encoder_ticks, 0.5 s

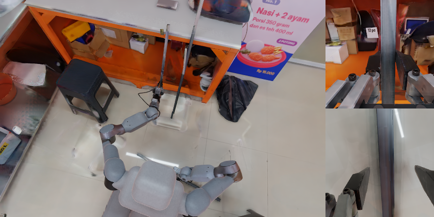R joints 5 53 -112 107 64 -33 19, 191 -167 60, 1 7 -100, 99 -15 0, 61. L joints 13 -55 37 -74 -58 -10 -42, 795 223 466, 99 11 -2, 11 -99 0, 18. Camera 5 -3 1787, 39 9 -91, 33 -94 5
2107,2656,771,3262,2777,1667,2267,61,2199,1418,2464,1205,1384,1936,1566,18

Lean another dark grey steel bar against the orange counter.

2107,2656,771,3262,2777,1667,2267,60,2191,1405,2462,1233,1375,1944,1584,17
